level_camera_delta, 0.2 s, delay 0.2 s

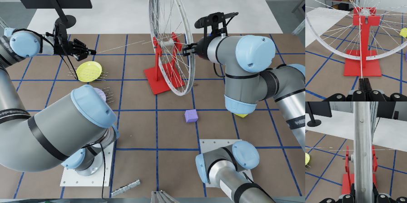R 142 451 472, -26 64 72, 94 0 34, 24. L -290 581 569, 78 55 30, 36 0 -93, 4. Camera 942, 0 89 46, 100 0 0

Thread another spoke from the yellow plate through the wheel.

R500500500500500500476 L532500511500500500496
